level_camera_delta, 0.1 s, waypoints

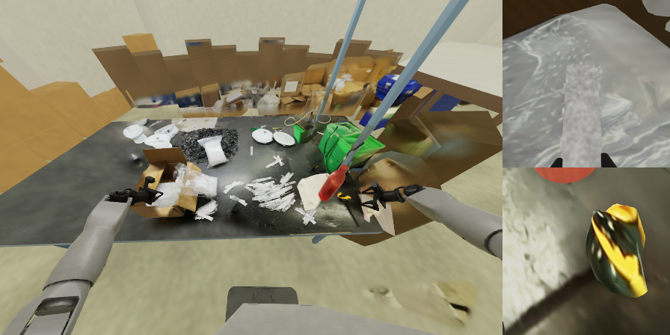R 648 751 408, -52 78 33, 54 0 84, 87. L -548 714 430, 24 76 60, 92 0 -38, 19. Base. Camera 863, -1 75 66, 100 2 0

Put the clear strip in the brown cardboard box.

R500500500499500499501 L495501478499501499481 B520496500
